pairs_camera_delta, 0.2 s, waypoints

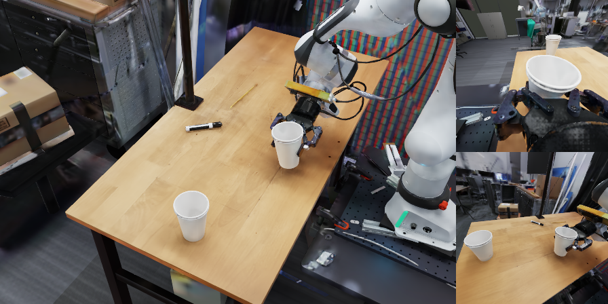R 166 -4 1313, -48 84 -26, -84 -34 43, 75. Camera 989, 0 -73 -69

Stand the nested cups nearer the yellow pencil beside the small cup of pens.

position x=+59 y=-46 z=+25 rotation rx=+0.7 ry=+0.7 rz=+3.4 grip=+1
